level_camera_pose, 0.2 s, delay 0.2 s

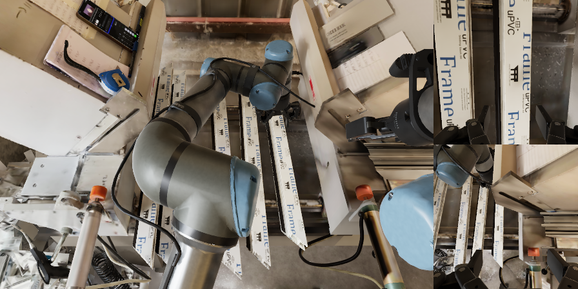R 305 458 368, -3 88 47, 100 1 3, 87. L 223 815 701, 16 99 2, 99 -16 2, 65. Camera 975, 1 80 60, 100 -2 0
R576614342497588547600501503087 L556704425516599502599484502065

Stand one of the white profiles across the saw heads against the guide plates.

R576614342497588547600501503088 L557706425516599502599484502065
